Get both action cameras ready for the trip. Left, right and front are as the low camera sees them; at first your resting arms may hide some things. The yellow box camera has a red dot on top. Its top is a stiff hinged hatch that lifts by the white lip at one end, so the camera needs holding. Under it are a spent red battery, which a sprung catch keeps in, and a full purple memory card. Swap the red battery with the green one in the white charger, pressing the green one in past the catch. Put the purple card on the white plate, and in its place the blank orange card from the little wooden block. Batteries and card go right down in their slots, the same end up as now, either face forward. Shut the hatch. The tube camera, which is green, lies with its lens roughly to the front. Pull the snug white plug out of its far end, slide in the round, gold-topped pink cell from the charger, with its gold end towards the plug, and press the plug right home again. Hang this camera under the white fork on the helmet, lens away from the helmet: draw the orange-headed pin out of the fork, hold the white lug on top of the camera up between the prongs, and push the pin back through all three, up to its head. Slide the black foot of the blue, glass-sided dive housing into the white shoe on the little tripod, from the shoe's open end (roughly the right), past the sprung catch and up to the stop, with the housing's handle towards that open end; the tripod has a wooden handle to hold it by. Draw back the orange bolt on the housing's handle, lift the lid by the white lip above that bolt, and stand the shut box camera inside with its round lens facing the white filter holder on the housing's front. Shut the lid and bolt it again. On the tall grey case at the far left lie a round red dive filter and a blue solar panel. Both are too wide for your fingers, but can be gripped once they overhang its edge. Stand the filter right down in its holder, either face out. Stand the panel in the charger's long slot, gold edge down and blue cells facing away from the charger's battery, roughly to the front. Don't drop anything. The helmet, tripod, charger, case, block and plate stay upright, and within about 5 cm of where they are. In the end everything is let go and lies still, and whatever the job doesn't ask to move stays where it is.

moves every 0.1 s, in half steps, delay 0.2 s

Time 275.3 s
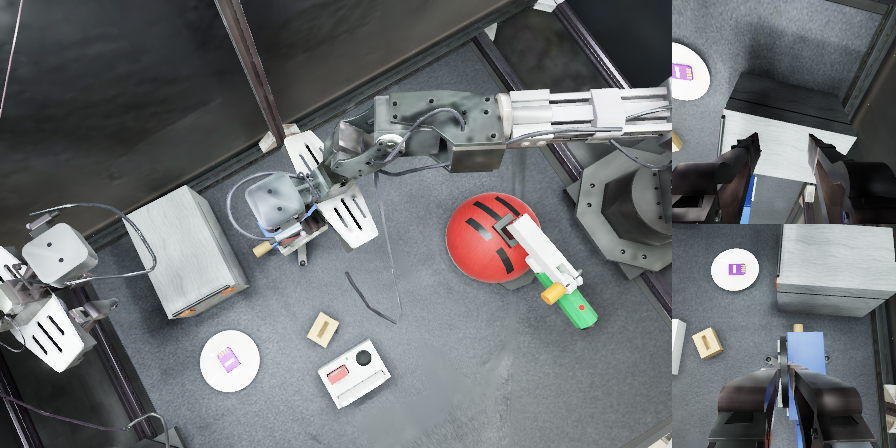C580 R491640276453583471553501415005 L428639256519596518431500573036

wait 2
R495496501
R493494503497500501496
R491496504
R490498508496500500496
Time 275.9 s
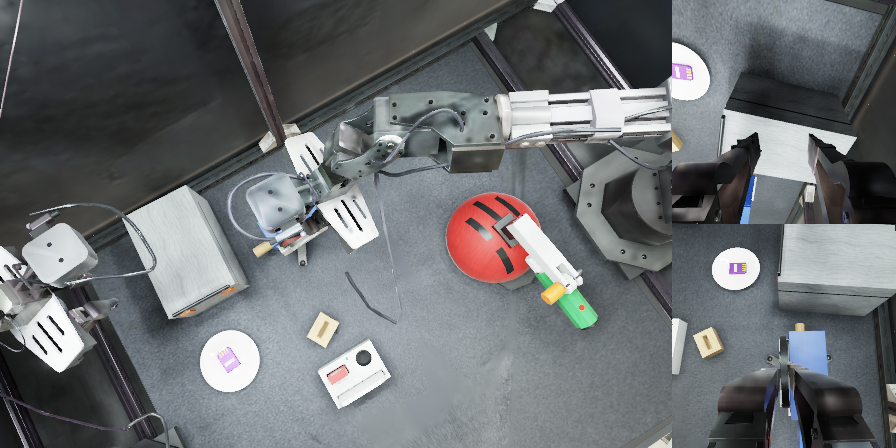C580 R491641276453583471552500415005 L428639256519596518431500573036

R494502506
R496504502
R498508499
R500514500503500499496
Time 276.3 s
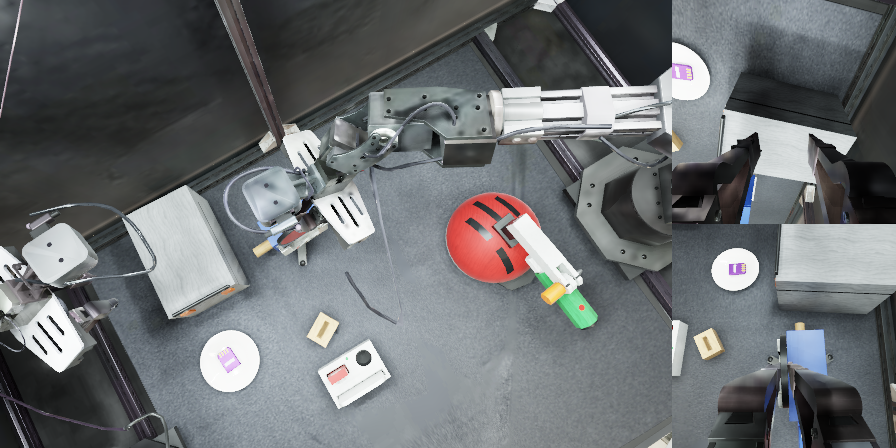C580 R490642277454583469552497414005 L428639256519596518431500573036

R502516501
R502518501
R501520498
R501520498
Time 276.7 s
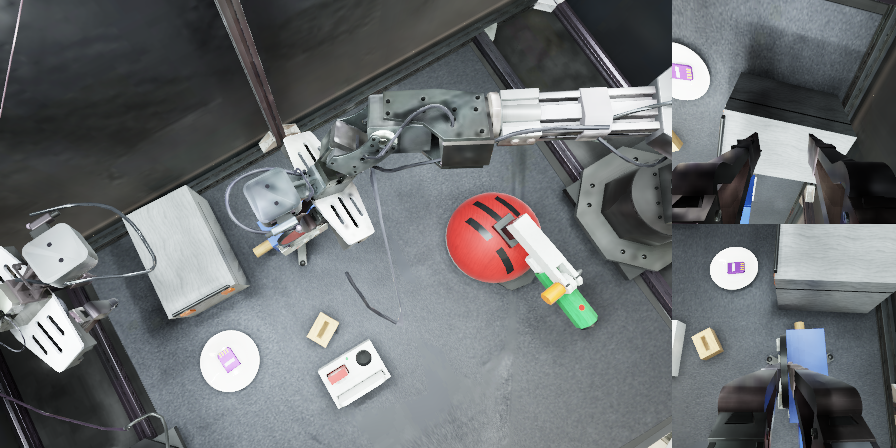C580 R490644277454583469551497414005 L428639256519596518431500573036

R500514500
R498512499
R499516497
R501518498
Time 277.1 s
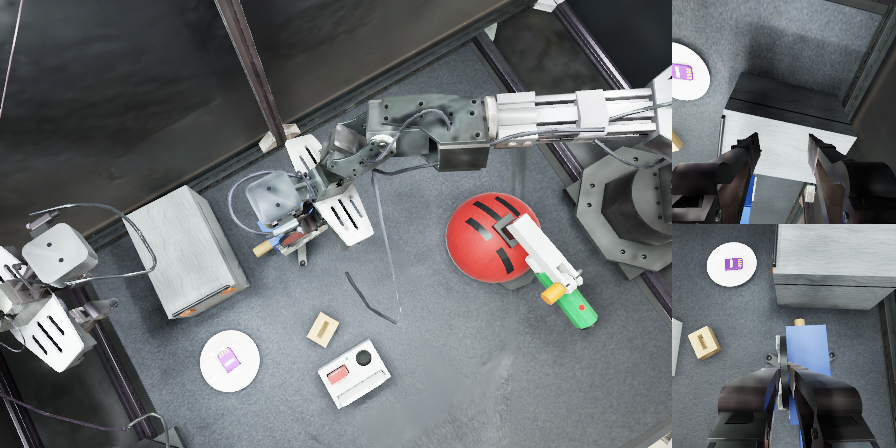C580 R490646277454583470551497414005 L428639256519596518431500573036

R501514498
R500514500
R499516497
R499518497
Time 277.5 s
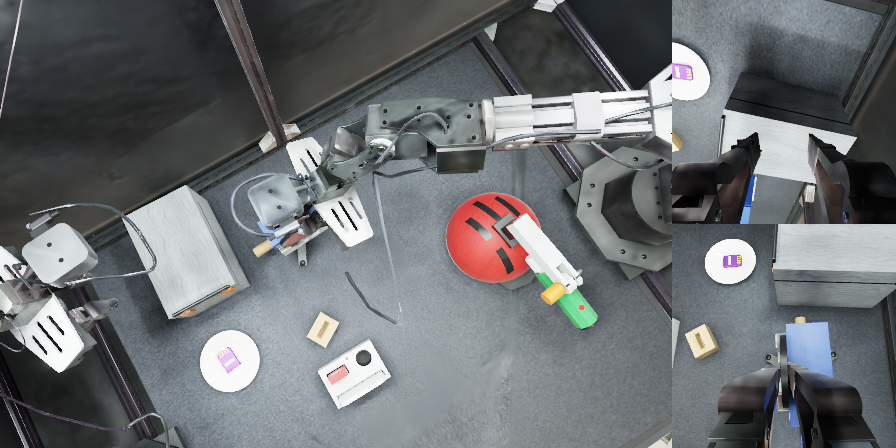C580 R490648277454583470551497414005 L428639256519596518431500573036

R500514500
R499508497
R499504497
hold
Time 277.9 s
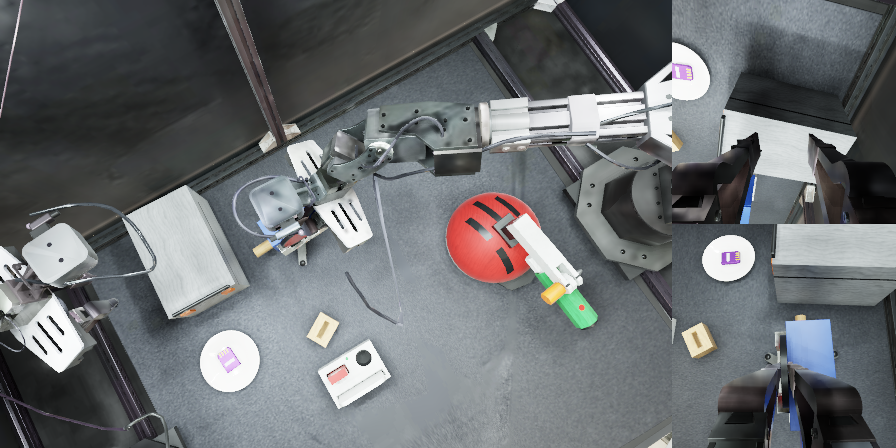C580 R490651277454583470551497414005 L428639256519596518431500573036

hold
hold
hold
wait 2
R500500500500500500516
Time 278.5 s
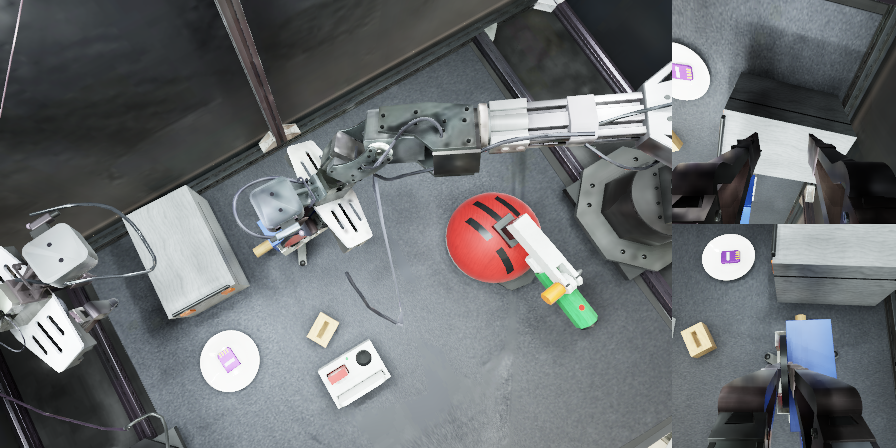C580 R490651277454583470551497414005 L428639256519596518431500573036

R500500500500500500516
R500500500500500500511
hold
hold
hold
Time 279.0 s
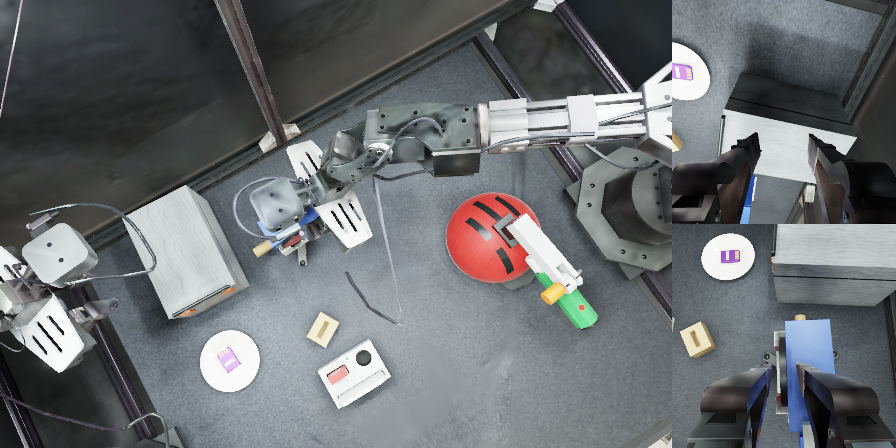C580 R490651277454583470551498414019 L428639256519596518431500573036

R501452503499500502500
R501404505499500506500
R525402517500500507500
R547414531500500507500
R566440542
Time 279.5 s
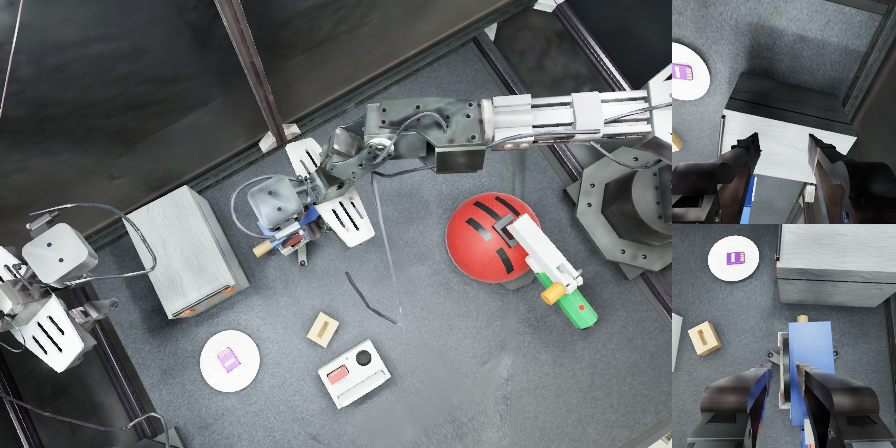C580 R491646277455584469552497415019 L428639256519596518431500573036

R547462534
R548464529
R557462530
R563460536
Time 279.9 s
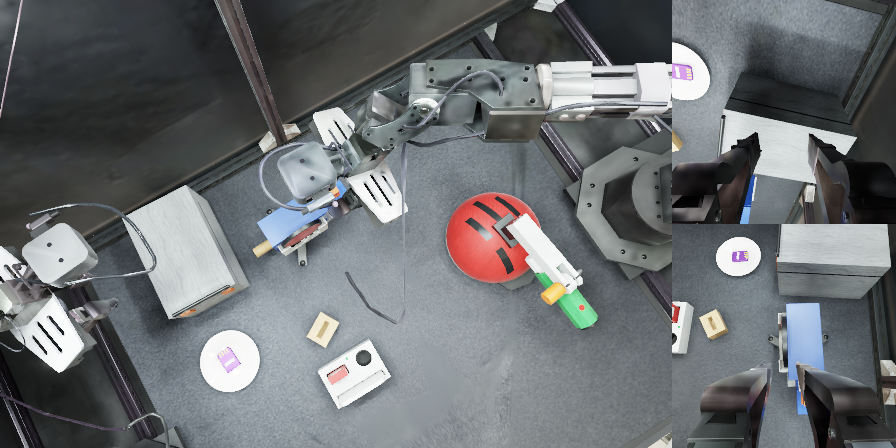C580 R499638282454583470552498415019 L428639256519596518431500573036

R547466531
R538474526
R535480519498502499500
R533484518
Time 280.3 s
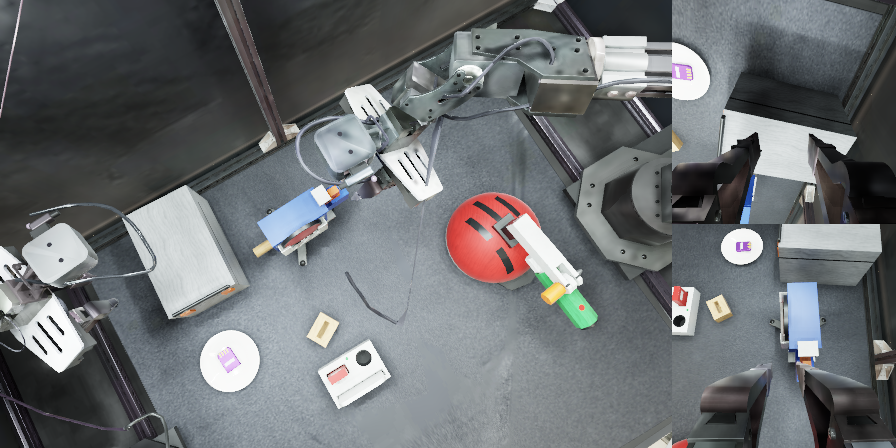C580 R509633288453583470552498415019 L428639256519596518431500573036

R529484518
R526488516
R522488511
R518490509
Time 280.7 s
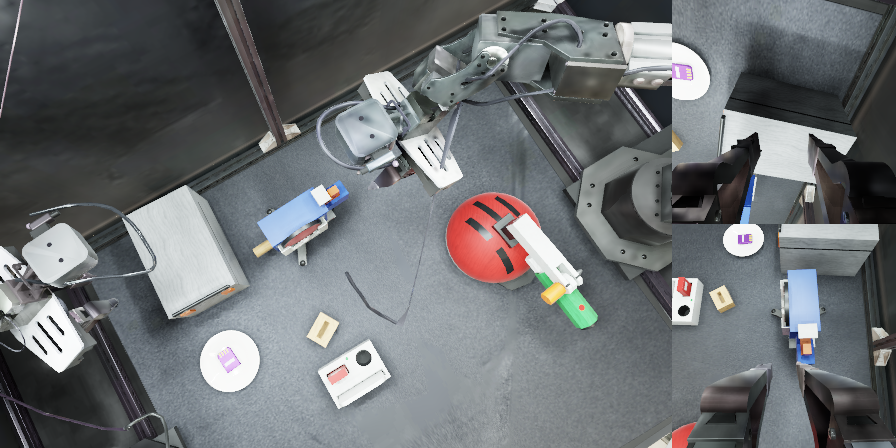C580 R514632291454584470552498414019 L428639256519596518431500573036

R517488510
R517488510
R515490509
R510492506
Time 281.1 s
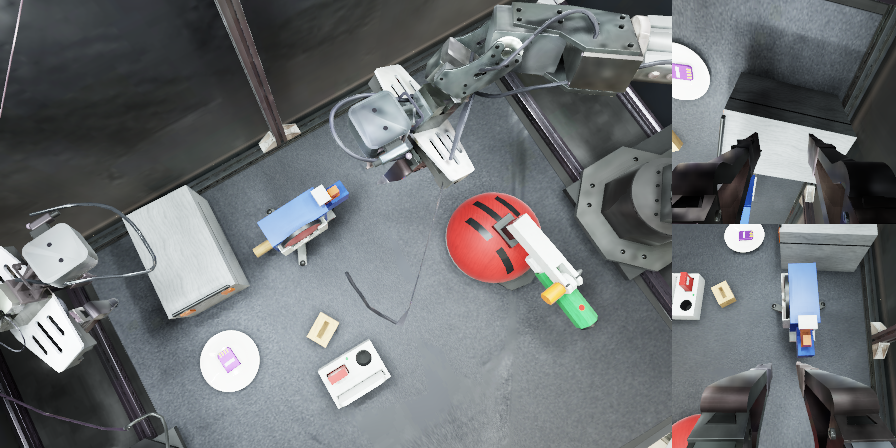C580 R517631292454584470552498414019 L428639256519596518431500573036

R506494501
R503496502
R502494501
R502492501
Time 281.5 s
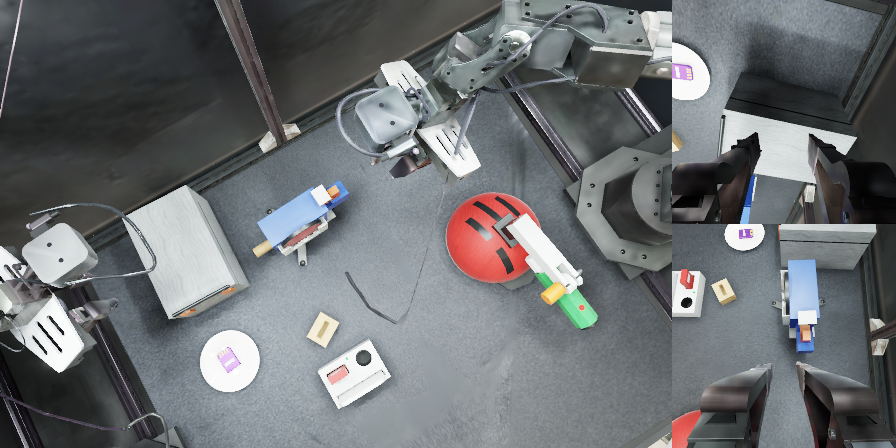C580 R518631293454584470552498414019 L428639256519596518431500573036

R503494502
R502496504
hold
hold
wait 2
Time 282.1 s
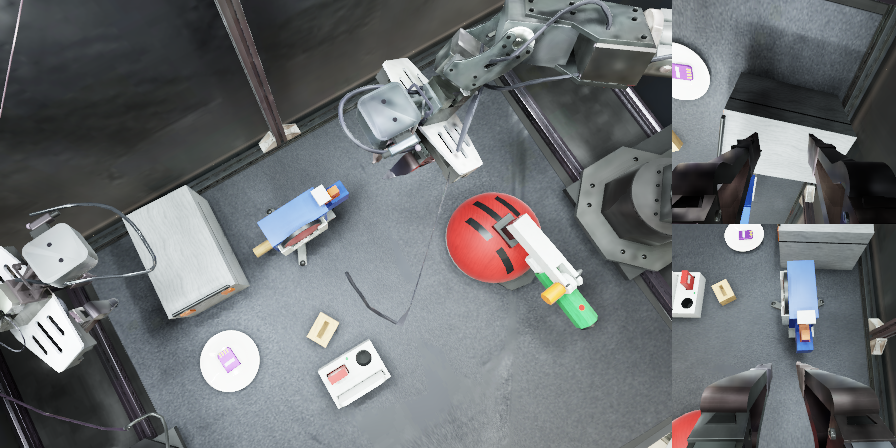C580 R518630293453583470551498414019 L428639256519596518431500573036

hold
hold
hold
hold
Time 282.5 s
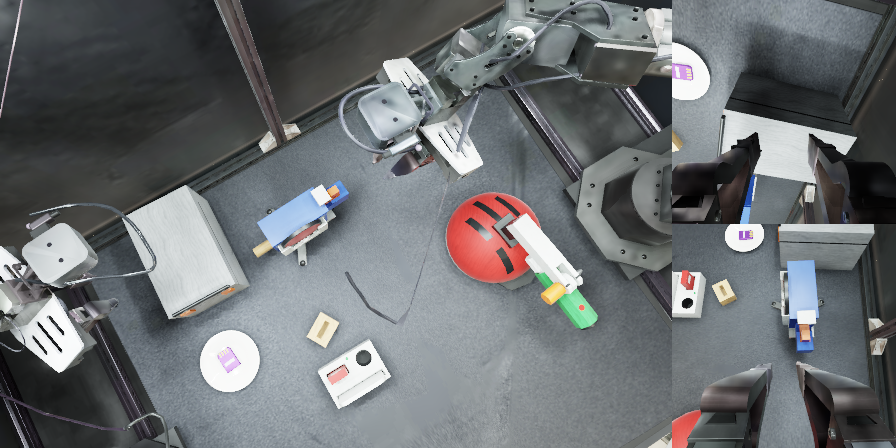C580 R518630293453583470551498414019 L428639256519596518431500573036

hold
hold
hold
hold
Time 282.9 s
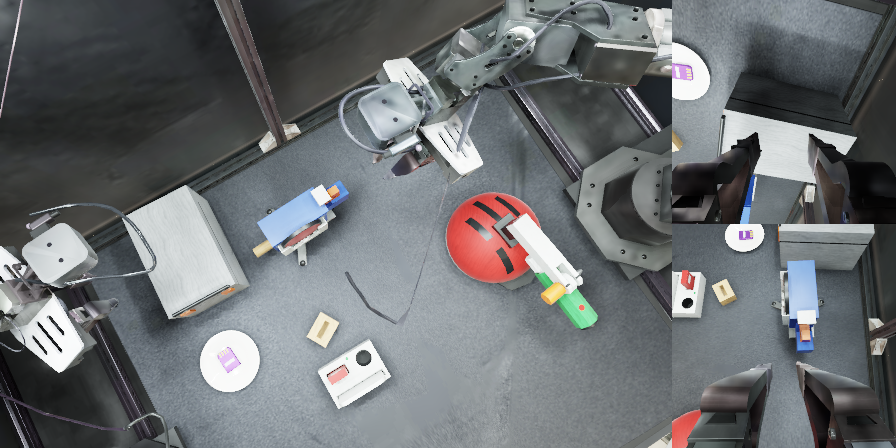C580 R518630293453583470551498414019 L428639256519596518431500573036

hold
hold
hold
hold
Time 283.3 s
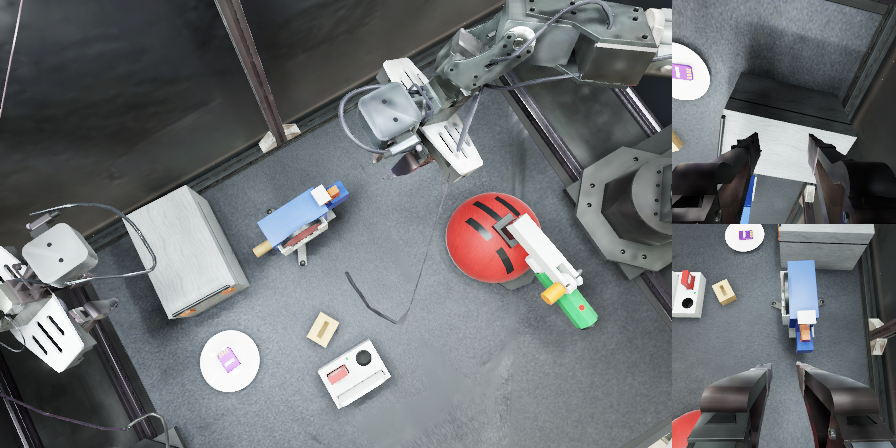C580 R518630293453583470551498414019 L428639256519596518431500573036

done
